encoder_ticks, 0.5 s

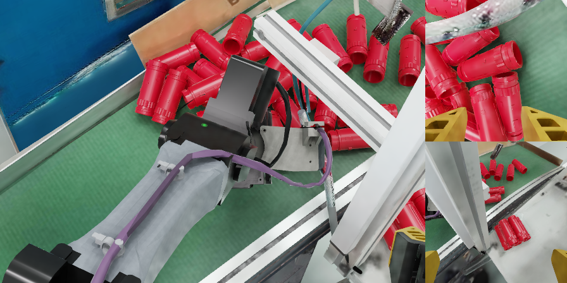R joints -19 51 65 -49 -16 -10, 267 -212 311, 84 -1 -54, -2 -100 -1, 93. L joints -22 116 89 -28 3 68, 479 -37 106, 52 -26 -81, -85 -6 -52, 43. Camera 76 4 777, 52 3 -85, 5 -100 0
1830,2623,2786,1495,1870,1939,93,1796,3373,3063,1733,2080,2824,43

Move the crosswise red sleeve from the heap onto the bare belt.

1830,2623,2786,1495,1870,1939,93,1788,3400,3075,1712,2059,2841,43
